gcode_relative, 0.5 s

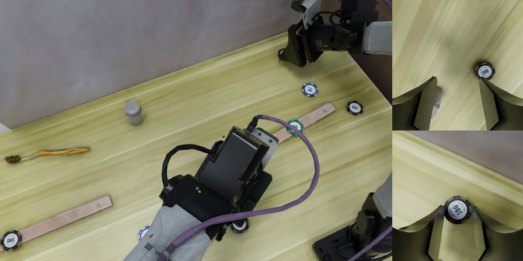R 456 -350 44, 72 37 -59, 43 -90 -3, 39. L 183 -37 88, 28 -43 -86, -86 -51 -2, 60. Camera 56 80 702, 40 -18 -90, -41 -91 0

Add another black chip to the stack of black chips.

T1 G91 G1 X-45.2 Y37.1 Z7.3 A0.1 B-0.1 C13.0 S26.3
T2 G91 G1 X60.7 Y20.5 Z32.9 A-2.7 B-1.1 C-0.7 S59.9
